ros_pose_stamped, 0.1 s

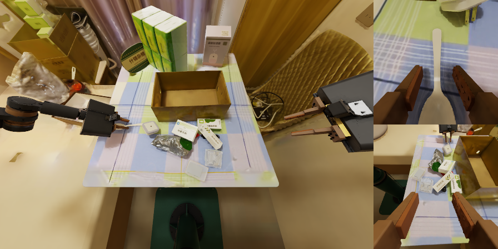R 449 -264 262, 0 76 -64, 100 0 0, 35. L 558 294 31, 10 -63 -77, -99 -16 0, 31. Base. Head 0 66. Camera 346 -1 494, 41 0 -91, 0 -100 0
right_pose: {position: {x: 0.4492, y: -0.2643, z: 0.2617}, orientation: {x: -0.641, y: -0.641, z: -0.299, w: 0.297}}
right_gripper: {position: 0.0349}
left_pose: {position: {x: 0.5579, y: 0.2942, z: 0.0306}, orientation: {x: 0.715, y: -0.610, z: 0.262, w: 0.221}}
left_gripper: {position: 0.0308}
base: {forward: 0.0000, left: 0.0000, turn_left: 0.000}
head: {pan: 0.001, tilt: 1.148}

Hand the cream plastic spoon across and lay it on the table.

right_pose: {position: {x: 0.4491, y: -0.2644, z: 0.2616}, orientation: {x: -0.641, y: -0.641, z: -0.299, w: 0.297}}
right_gripper: {position: 0.0340}
left_pose: {position: {x: 0.5583, y: 0.2936, z: 0.0292}, orientation: {x: 0.715, y: -0.610, z: 0.262, w: 0.221}}
left_gripper: {position: 0.0301}
